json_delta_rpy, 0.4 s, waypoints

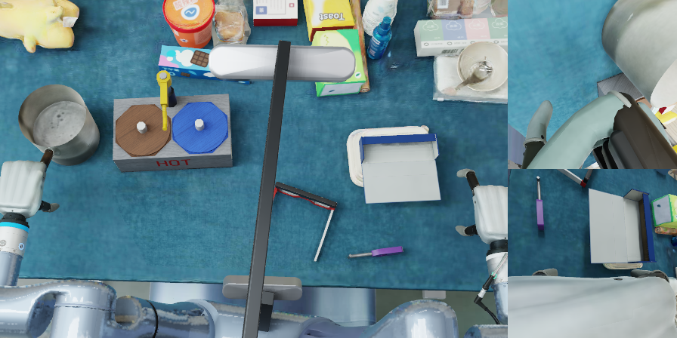R 309 -383 141, 29 47 -84, 92 11 38, 97, tips -21 77 139, -27 160 136, -31 81 85, -49 78 81, -63 79 64. L 275 432 133, 35 -44 -83, 93 2 38, 95, tips 24 73 139, 34 156 136, 29 80 71, 47 78 67, 63 84 55. Camera -44 -4 1356, 30 3 -95, 10 -99 0

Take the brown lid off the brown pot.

{"left": {"position": {"x": 30.1, "y": -32.3, "z": -0.1}, "rotation": {"roll": 1.4, "pitch": 4.8, "yaw": -0.1}, "grip": 0.82, "thumb": {"thumb_x": -0.8, "thumb_y": 5.0, "thumb_z": -2.4}, "index": {"index_x": 0.8, "index_y": -5.5, "index_z": 0.8}}}
